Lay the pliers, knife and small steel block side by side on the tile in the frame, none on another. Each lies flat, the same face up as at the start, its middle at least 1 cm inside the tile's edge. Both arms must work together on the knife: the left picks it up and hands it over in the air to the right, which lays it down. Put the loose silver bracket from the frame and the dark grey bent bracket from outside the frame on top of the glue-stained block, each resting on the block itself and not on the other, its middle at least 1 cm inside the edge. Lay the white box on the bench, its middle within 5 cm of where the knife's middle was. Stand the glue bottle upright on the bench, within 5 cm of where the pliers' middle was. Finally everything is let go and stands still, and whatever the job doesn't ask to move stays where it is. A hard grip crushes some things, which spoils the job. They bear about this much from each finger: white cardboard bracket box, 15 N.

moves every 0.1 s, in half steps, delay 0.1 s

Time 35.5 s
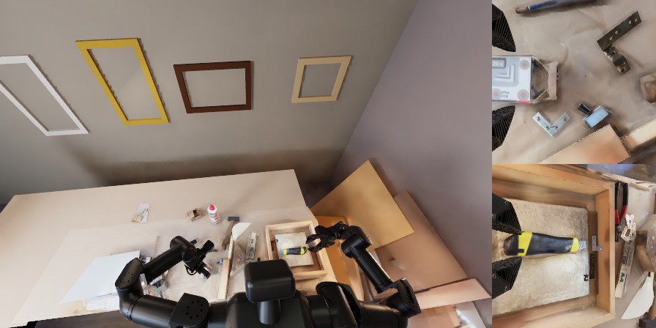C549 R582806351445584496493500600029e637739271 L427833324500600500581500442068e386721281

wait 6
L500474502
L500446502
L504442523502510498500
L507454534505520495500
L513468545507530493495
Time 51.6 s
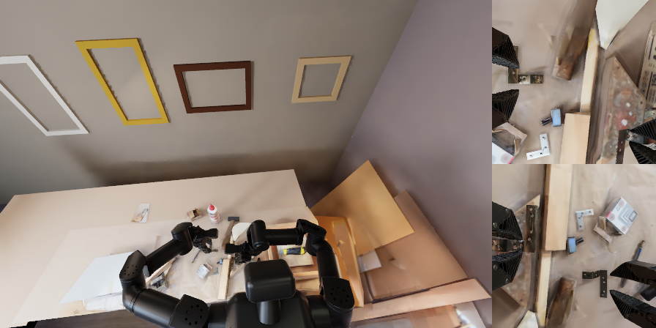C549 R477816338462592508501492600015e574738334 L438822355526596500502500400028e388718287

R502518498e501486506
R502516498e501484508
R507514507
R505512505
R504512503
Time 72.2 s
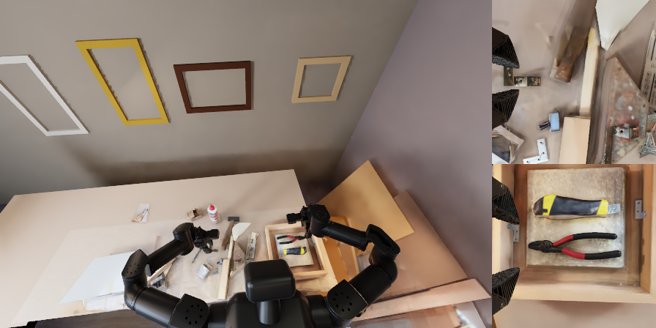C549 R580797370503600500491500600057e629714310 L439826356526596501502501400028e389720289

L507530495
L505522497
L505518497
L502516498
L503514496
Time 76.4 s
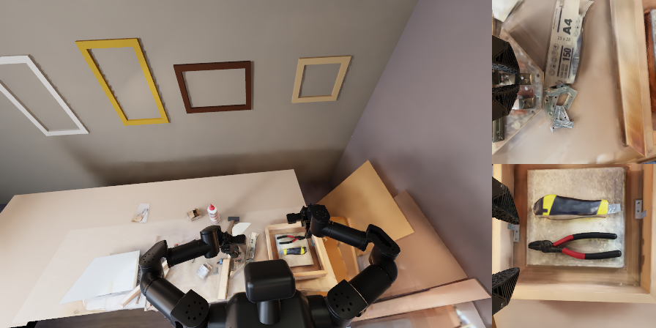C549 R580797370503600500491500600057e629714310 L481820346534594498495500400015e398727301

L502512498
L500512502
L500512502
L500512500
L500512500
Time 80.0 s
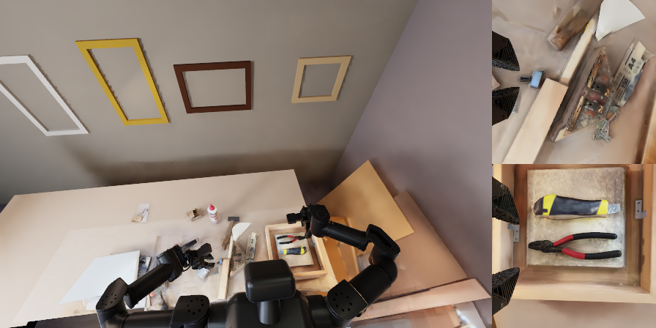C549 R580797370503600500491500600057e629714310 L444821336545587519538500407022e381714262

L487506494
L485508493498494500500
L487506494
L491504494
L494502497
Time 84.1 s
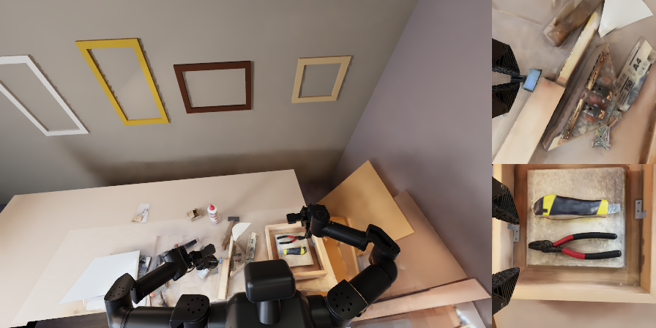C549 R580797370503600500491500600057e629714310 L450827337546587519540499408009e383719268

L564448505502506498492
L571454502503506496492
L546470504
L546474502502506498492
L559472500
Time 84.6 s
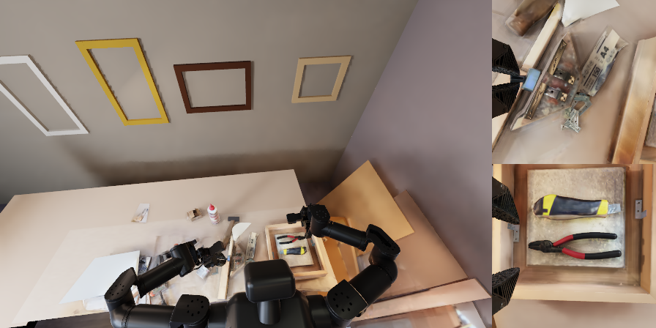C549 R580797370503600500491500600057e629714310 L462817337546587518537499407009e383719272

L579462501503506496492
L548474502502506498492
L548478502502506498492e512522524
L563478500500504498492e518532537
L584476496501508496492
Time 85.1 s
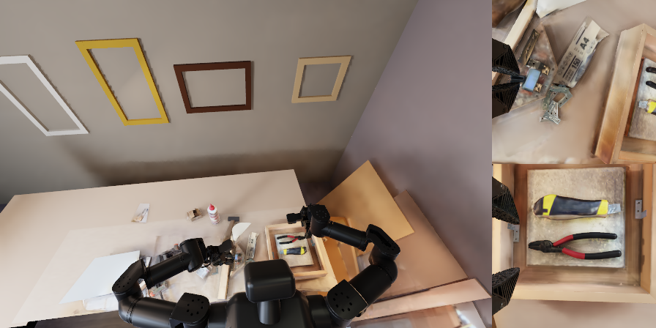C549 R580797370503600500491500600057e629714310 L476812337547587517534500406009e386722280

L551484498501506496492
L551486498
L563488500500504498492
L579484499500508498492
L546488502
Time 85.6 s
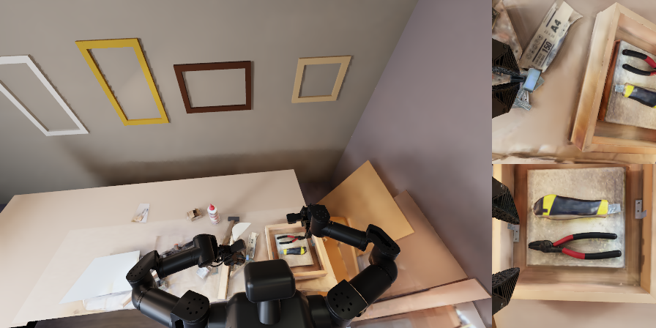C549 R580797370503600500491500600057e629714310 L490809336549586515530499405009e392728290

L548488502502504498492e528528527
L560490502502504498492
L582486495499506494492
L547492498
L549492500500504498492
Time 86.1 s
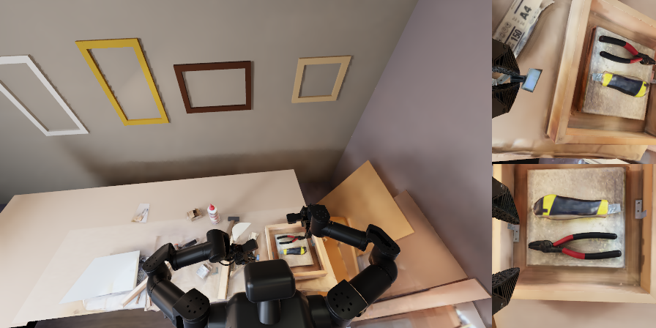C549 R580797370503600500491500600057e629714310 L506807335550586513526499404009e403736302

L561492500
L580488497500506498492
L549492500
L549496500500504498492
L560502502500504498492
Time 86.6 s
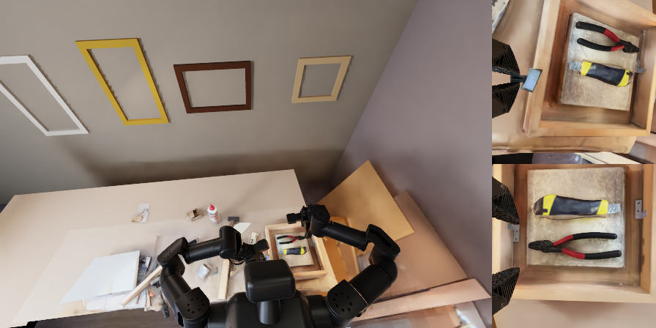C549 R580797370503600500491500600057e629714310 L519806335550586512523500403009e415741310

L576500494498506498492
L545502495
L547506498500504498492
L559514500e547504522
L574516494498504498492e559504524
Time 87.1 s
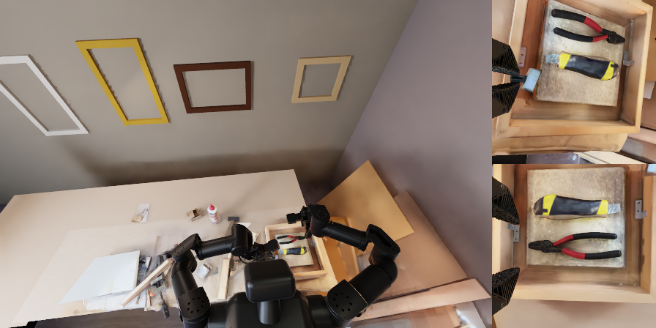C549 R580797370503600500491500600057e629714310 L534808335551585510520500402009e427744316

L543510497
L543514499500504498492
L553522501
L556522493498504498492
L533514495
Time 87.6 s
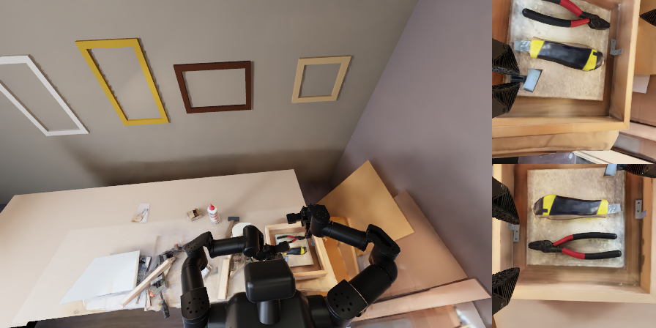C549 R580797370503600500491500600057e629714310 L547812335552585509517500401009e438746319

L515520496
L506528499
L503530494
L505522497
L504518499
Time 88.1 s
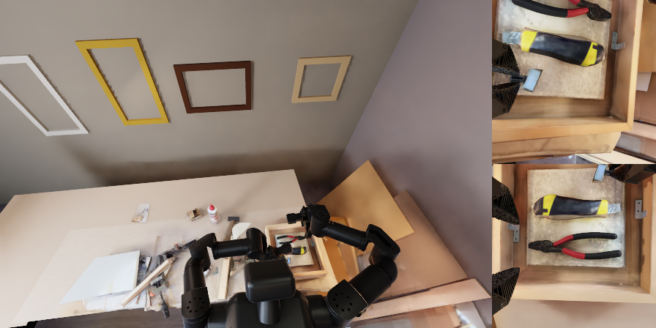C549 R580797370503600500491500600057e629714310 L551819334552585509516500401009e441748319

L504514499
L503510496
L503508496
L502508498
L502510498
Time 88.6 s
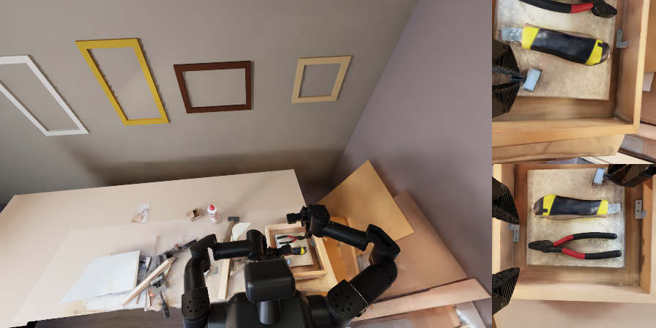C549 R580797370503600500491500600057e629714310 L551822334552585508516500401009e442749318

L502508498
L502504498500500500514
L502500500500502500513
L502500498498502500510
hold
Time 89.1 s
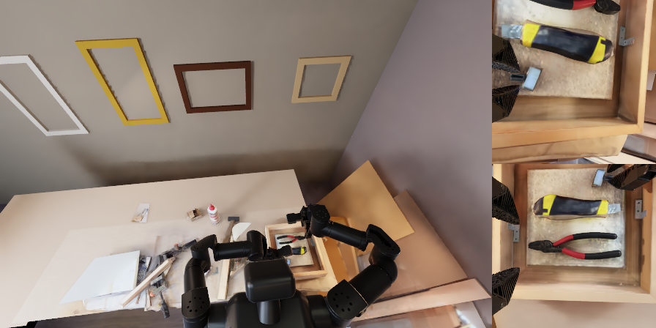C549 R580797370503600500491500600057e629714310 L551824334552585508515500401019e442749318

hold
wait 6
L496474501
L492448501
L489420504502500498540
L488408502502500498540
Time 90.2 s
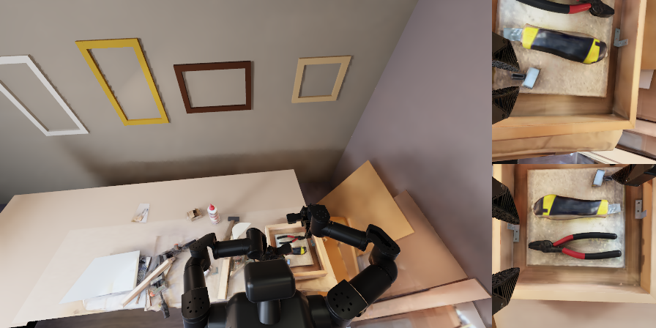C549 R580797370503600500491500600057e629714310 L550817333552585507515498401025e441747319

L491418505504500499540
L493436505502500498540
L496466501500500500535
L499488504502500500523e497488506
L500500500502500500511e497492504
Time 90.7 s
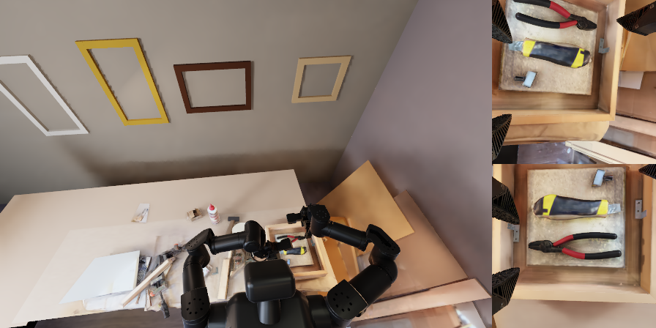C549 R580797370503600500491500600057e629714310 L548802333552585507516499401088e440743322

hold
hold
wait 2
L501500504498496498500e494504497
L503498519496488489500e482514487
L501498543493474481500e462530471
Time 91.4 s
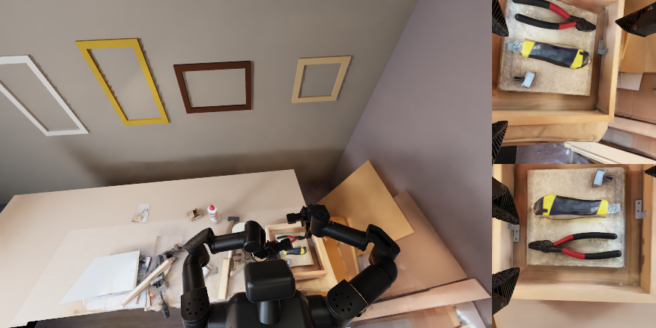C549 R580797370503600500491500600057e629714310 L548802335554584509518499402095e438743321

L486500569490462474500e447540455
L468504592489452470500e433548438
L434516615491442468500e424548422
L393526628495434471500e414544407
L346538630498432475500e412534396
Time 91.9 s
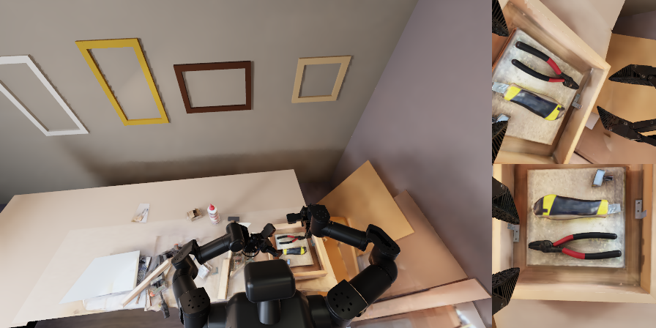C549 R580797370503600500491500600057e629714310 L540801359567568530554484417095e423752307

L305544626503432480500e413520388
L269548607508432489500e416502385
L251540584512438498500e421486390
L249524559517446505500e430470399
L259506537520456512500e436458408
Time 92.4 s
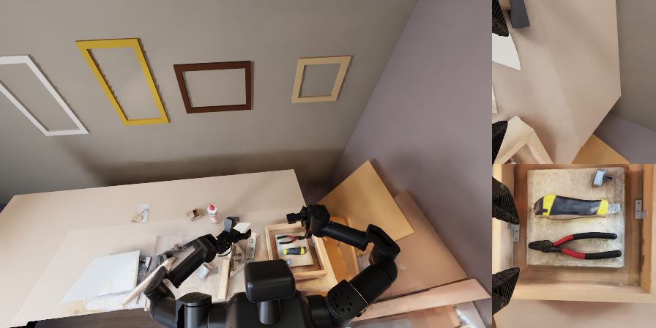C549 R580797370503600500491500600057e629714310 L485808388545555570589481458095e402753280

L286492517520466513500e446452424
L322478507518474513500e457452440
L362474499516482515500e467456456
L405476498512490512500e479466470
L448488495507494507500e488480484
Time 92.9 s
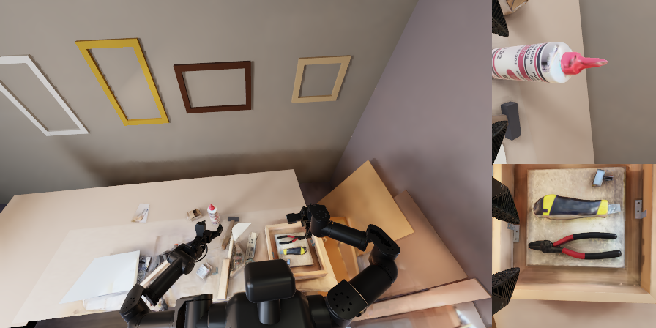C549 R580797370503600500491500600057e629714310 L439802393520544588598498479095e390743264

L478498496e495492493
L494504497
hold
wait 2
L501510518
L506518537
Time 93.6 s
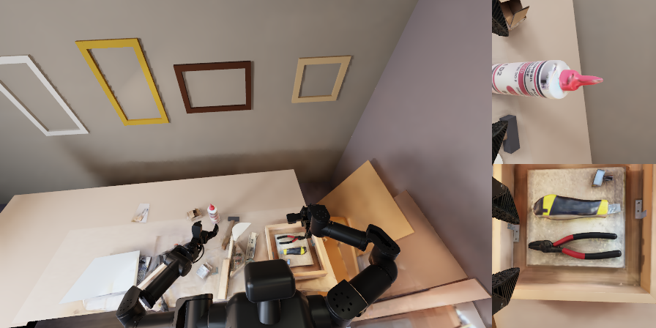C549 R580797370503600500491500600057e629714310 L435801393517542589598500481095e390741263

L512518549
L512516551
L507508534
L506508527
L505512529
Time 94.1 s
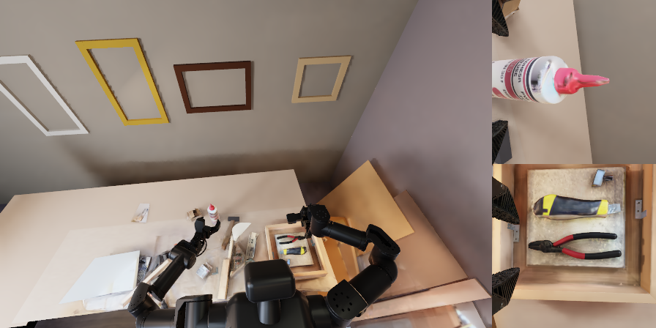C549 R580797370503600500491500600057e629714310 L436806403517542589598500482095e395749269

L509512530
L506506523
L505504517
L504504515
L506504515
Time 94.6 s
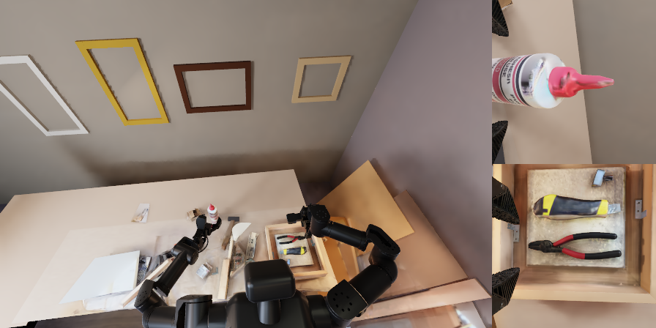C549 R580797370503600500491500600057e629714310 L437808408517542589598500482095e399753273

L506504513
L504504511
L504504511
L504502513
L505502509
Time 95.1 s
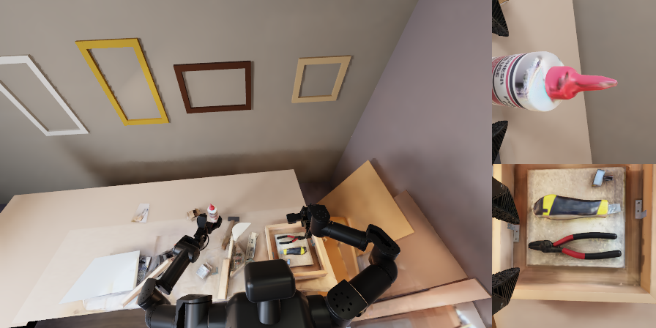C549 R580797370503600500491500600057e629714310 L438810411516542589598500482095e400754275

L503500505
L504500503
L504498503
L504498501
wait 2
L502500500500500498460
L502498500500500498460
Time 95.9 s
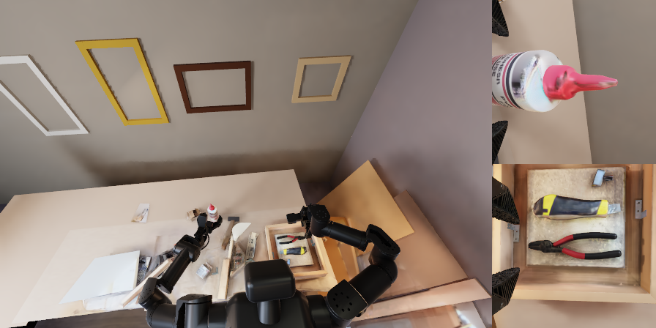C549 R580797370503600500491500600057e629714310 L438810412517542589598500482093e401755276

L500500500500500500460
L498500500500500500460
L498500500500500500460
L498500500500500500460
L500500500500500500460
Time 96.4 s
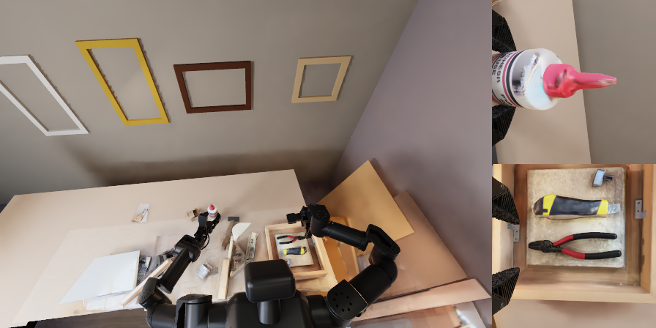C549 R580797370503600500491500600057e629714310 L438810412517542589598500481058e401755276

L500502500500500500460
L500476500
L500450498
L514426488502506500490
L528412480506512499490
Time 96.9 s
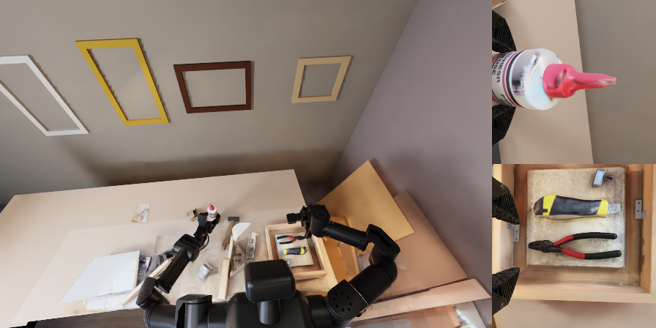C549 R580797370503600500491500600057e629714310 L439806410517544588598499481057e399752275

L538430468506514501490
L543454459502516500490
L550462454502518498490
L529470474504510501490
L531472473504510501490
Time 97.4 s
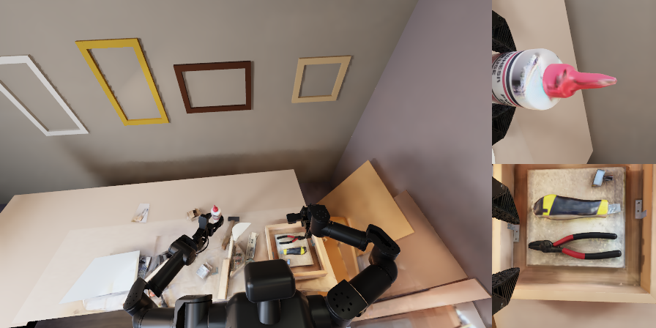C549 R580797370503600500491500600057e629714310 L448795400529544585595500469057e392744270

L541470460502516498490
L550466454502518498490
L529474474504510499490
L533476473504512499490
L541478460502516500490
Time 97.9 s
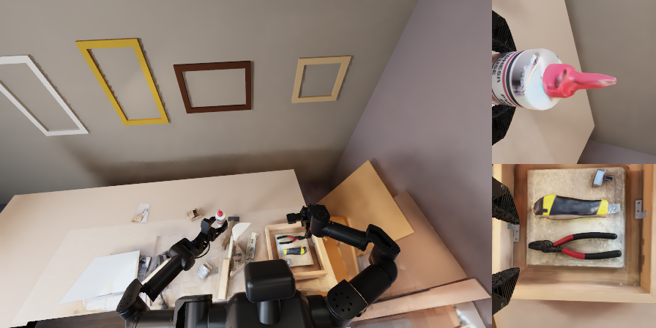C549 R580797370503600500491500600057e629714310 L457791390538544581591499458057e389739267

L553476450502518498490
L533482471504512499490
L534488469502512498490
L543488459502516498490
L556488446502520498490
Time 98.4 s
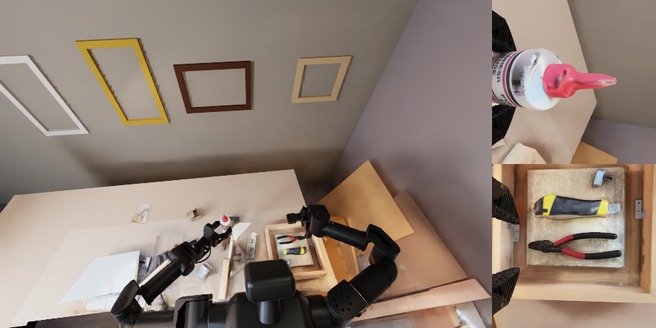C549 R580797370503600500491500600057e629714310 L466789380548543576584499446057e386734264

L534490469502510498490
L534490469502510498490
L545488459504516499490
L556490446502520498490
L534490467502512498490
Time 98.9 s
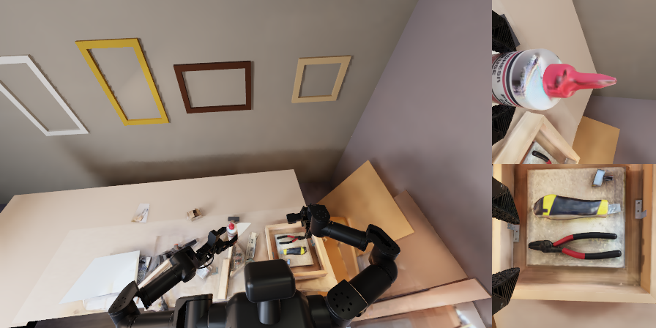C549 R580797370503600500491500600057e629714310 L477789368558543569576500435057e385732262

L534490469502512498490
L546490457502516498490
L556490446500518498490
L534490467502512498490
L534492467502512498490
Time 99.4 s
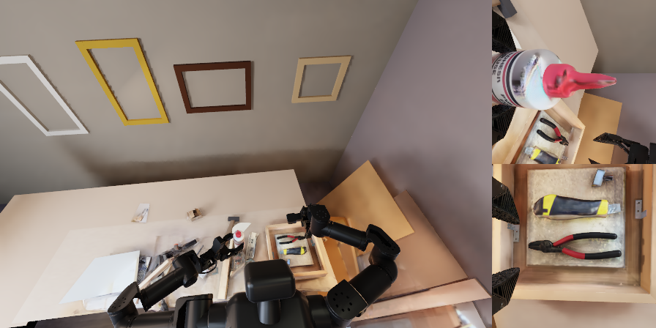C549 R580797370503600500491500600057e629714310 L487789358567543561568499426057e385731262

L546496457502516498490
L556496444500520498490
L536492467500512498490
L536496469503510496490
L548502457502516498490
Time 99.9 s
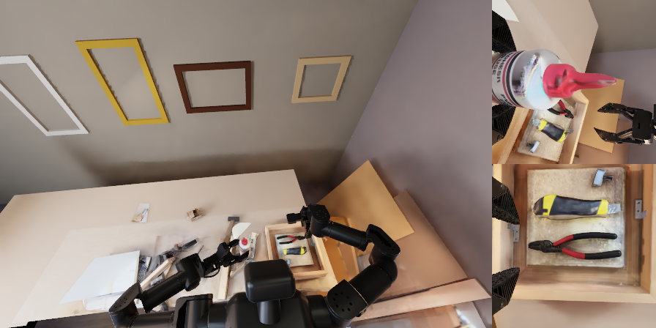C549 R580797370503600500491500600057e629714310 L495791348573544552558500419057e385732261

L558506443501520496490
L537496470503510496490
L536502469501510496490
L546508457500516498490
L553514448500518498490
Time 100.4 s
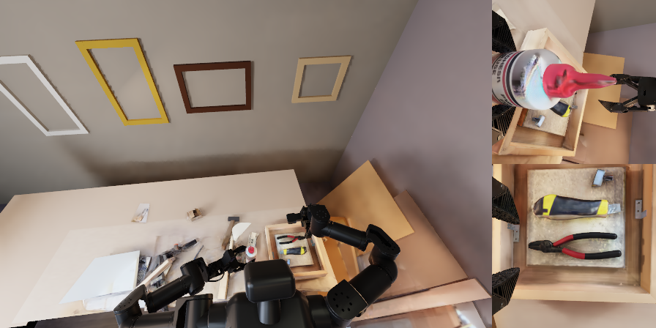C549 R580797370503600500491500600057e629714310 L505794337579544543547500412057e387737261

L535502471503510496490
L536504469501510496490
L541514462501514496490
L543516459501514496490
L529508474500510498490
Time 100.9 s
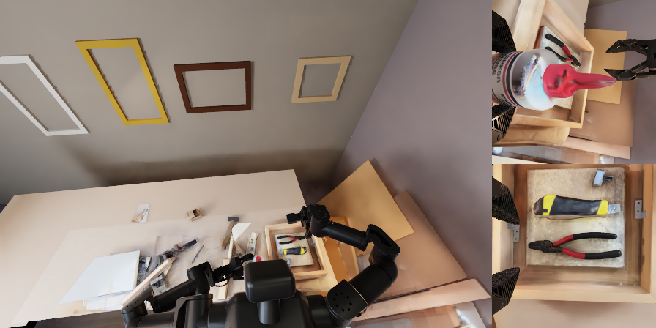C549 R580797370503600500491500600057e629714310 L513799327584543533537500407057e390743260

L518512487
L510520500
L508520499
L509514497
L508508499
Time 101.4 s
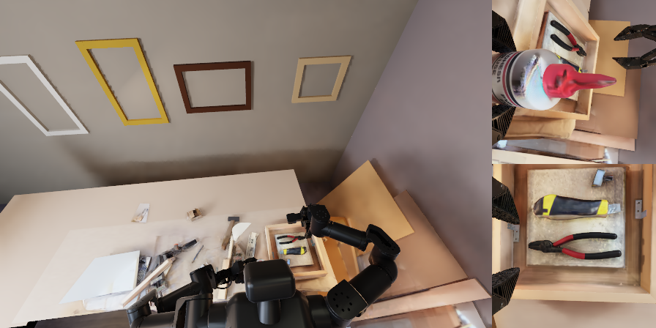C549 R580797370503600500491500600057e629714310 L517806324585544530533500406057e393748260

L508504499
L506502501
L506502501
L506502501
L506502501
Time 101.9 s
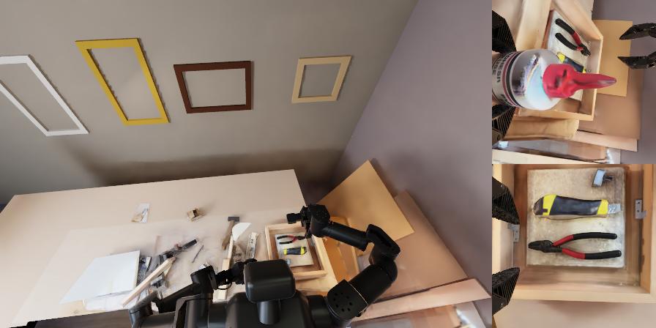C549 R580797370503600500491500600057e629714310 L517809323585544530533499406057e394749259

L506500501
L506498501500500498537
L504498501500500498537
L502498500500500498532
L500500500500500500516
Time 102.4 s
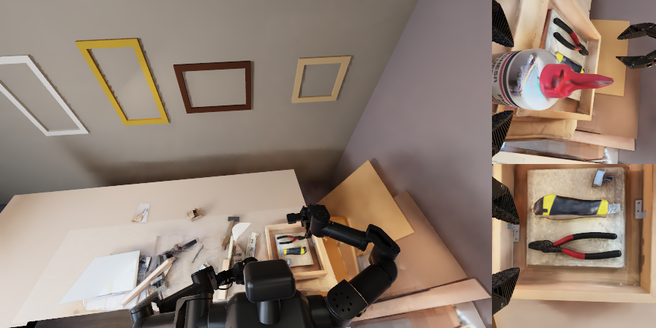C549 R580797370503600500491500600057e629714310 L518809324586542530533500406083e394750259

hold
hold
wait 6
L475488492
L450476482
L435476479
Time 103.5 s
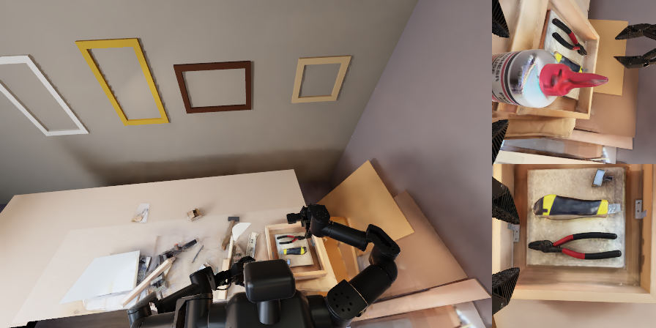C549 R580797370503600500491500600057e629714310 L515807322586542530533500406094e392746259

L435476477
L446482481
L446482483
L446480483
L450486486
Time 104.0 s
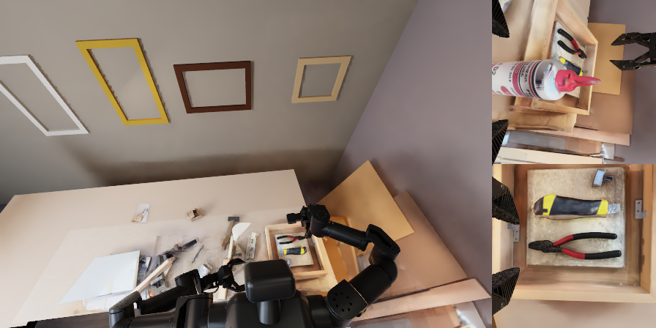C549 R580797370503600500491500600057e629714310 L500800318586541530533500406094e384728257

L460488485
L471492489
L477496490
L479496492
L481498495
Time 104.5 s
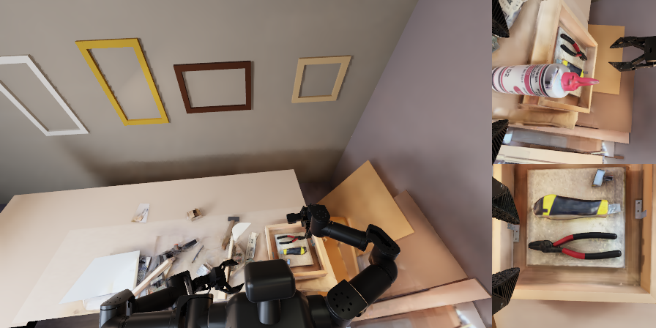C549 R580797370503600500491500600057e629714310 L492797315586542530533500406094e382716257

L483500495
L485500495
L485500495
L484500497
L486502498
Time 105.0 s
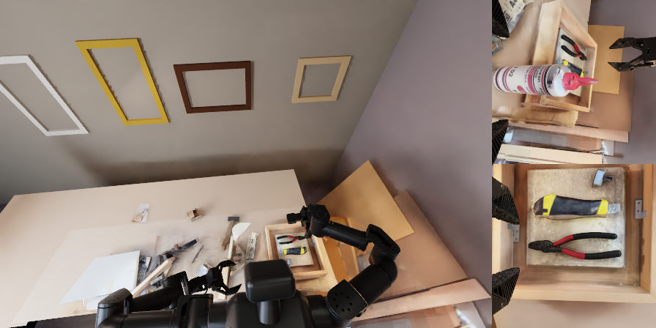C549 R580797370503600500491500600057e629714310 L489795314586542530533500406094e381712258

L487502496
L490502496
L494504499
L496504501
L496504501
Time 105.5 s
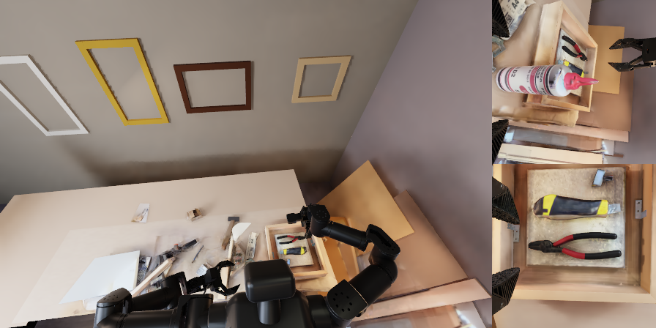C549 R580797370503600500491500600057e629714310 L488795314586542530533500406094e381710258

L496504499
L496504499
L498504500
hold
hold
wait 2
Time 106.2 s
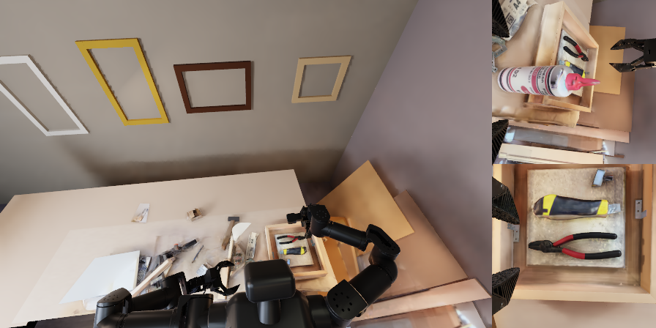C549 R580797370503600500491500600057e629714310 L487795314586542530533500406094e381710258

hold
hold
hold
hold
hold
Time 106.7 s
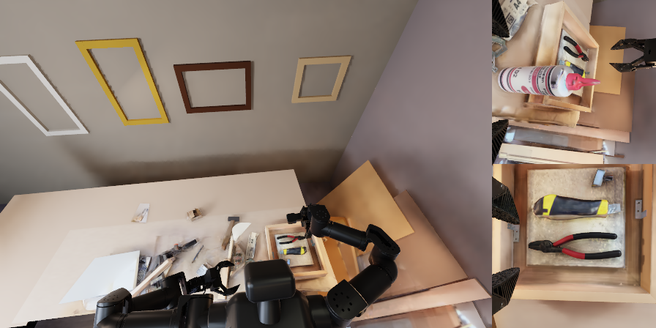C549 R580797370503600500491500600057e629714310 L487795314586542530533500406094e381710258

hold
hold
hold
hold
hold
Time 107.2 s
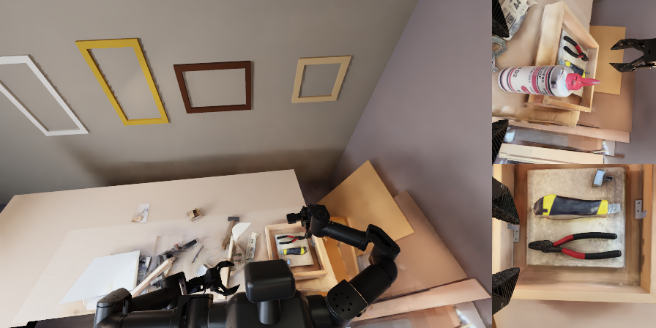C549 R580797370503600500491500600057e629714310 L487795314586542530533500406094e381710258

done
